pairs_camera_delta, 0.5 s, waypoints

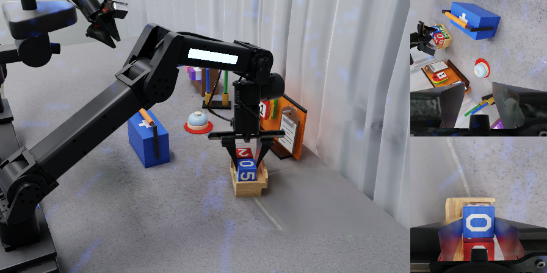R 93 69 931, 1 96 29, -100 3 -6, 40. L -253 -266 1141, 58 81 1, -50 34 79, 35. Camera 611, 0 -85 -53

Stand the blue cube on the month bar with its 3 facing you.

R: position x=+0 y=+0 z=+1 rotation rx=+0.0 ry=+0.0 rz=-0.1 grip=+13 | L: position x=+0 y=+0 z=+0 grip=+1
